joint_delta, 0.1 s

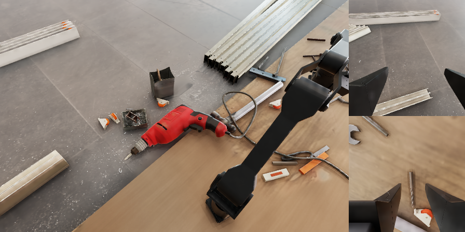R joints -71 140 125 -69 1 69, 157 -703 53, 3 -10 -99, -64 77 -10, 37. L joints 0 70 74 -44 1 0, 356 230 295, 77 -1 -64, 0 -100 1, 86. Camera -81 -45 651, 53 -27 -81, -46 -89 0

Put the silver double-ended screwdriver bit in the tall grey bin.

R505514494512504477497
